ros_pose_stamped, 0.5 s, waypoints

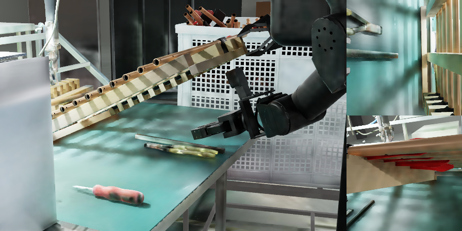R 163 -105 253, 83 35 -43, -45 -3 -89, 49. L 201 101 46, 93 -3 -37, -4 -100 0, 28. Camera -338 1277 412, 45 -86 -24, -88 -47 0
right_pose: {position: {x: 0.1630, y: -0.1052, z: 0.2533}, orientation: {x: -0.670, y: 0.519, z: -0.262, w: 0.463}}
right_gripper: {position: 0.0493}
left_pose: {position: {x: 0.2009, y: 0.1010, z: 0.0458}, orientation: {x: 0.828, y: -0.014, z: 0.561, w: 0.010}}
left_gripper: {position: 0.0284}

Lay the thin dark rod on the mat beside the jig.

right_pose: {position: {x: 0.1630, y: -0.1052, z: 0.2533}, orientation: {x: -0.670, y: 0.519, z: -0.261, w: 0.463}}
right_gripper: {position: 0.0059}
left_pose: {position: {x: 0.2604, y: 0.0999, z: 0.0200}, orientation: {x: 0.828, y: -0.018, z: 0.560, w: 0.011}}
left_gripper: {position: 0.0271}
